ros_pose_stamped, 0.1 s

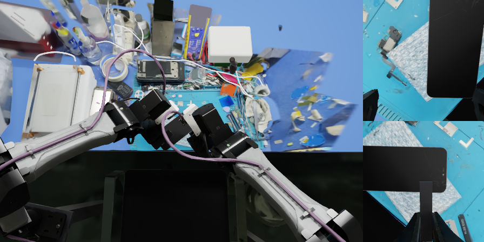R 349 -44 79, 28 36 -89, 77 -63 -1, 11. L 350 87 67, 22 -18 -96, -63 -78 0, 89. Camera 182 -27 818, 26 5 -97, 18 -98 0
right_pose: {position: {x: 0.3494, y: -0.0442, z: 0.0786}, orientation: {x: -0.878, y: -0.416, z: -0.211, w: 0.104}}
right_gripper: {position: 0.0106}
left_pose: {position: {x: 0.3503, y: 0.0867, z: 0.0675}, orientation: {x: 0.933, y: -0.331, z: 0.134, w: 0.049}}
left_gripper: {position: 0.0890}

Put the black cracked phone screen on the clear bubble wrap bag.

right_pose: {position: {x: 0.3443, y: -0.0330, z: 0.0731}, orientation: {x: -0.886, y: -0.414, z: -0.186, w: 0.091}}
right_gripper: {position: 0.0061}
left_pose: {position: {x: 0.3467, y: 0.1062, z: 0.1131}, orientation: {x: 0.925, y: -0.341, z: 0.156, w: 0.069}}
left_gripper: {position: 0.0896}
